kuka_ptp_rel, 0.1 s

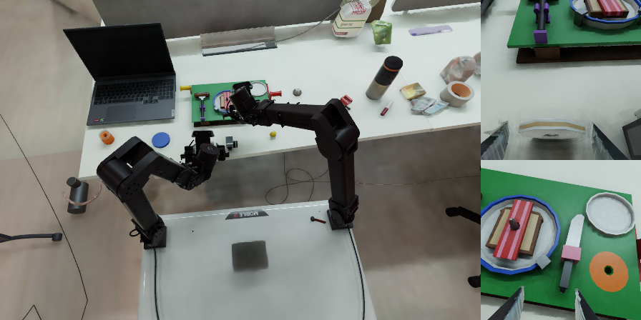R joints 39 114 78 -12 26 22, 437 -31 82, 72 7 -69, 12 -99 3, 43. L joints -46 98 26 34 -37 -21, 322 124 28, 86 -4 -52, -6 -100 -2, 73. Camera -198 31 886, 46 -3 -89, -10 -100 -2

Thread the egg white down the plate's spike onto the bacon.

R: PTP_REL {A1 -0.59, A2 -2.99, A3 -4.82, A4 2.52, A5 -1.06, A6 -1.31}
R: GRIP(48.0)
L: PTP_REL {A1 0.05, A2 0.15, A3 0.01, A4 0.07, A5 0.04, A6 0.03}
L: GRIP(73.4)
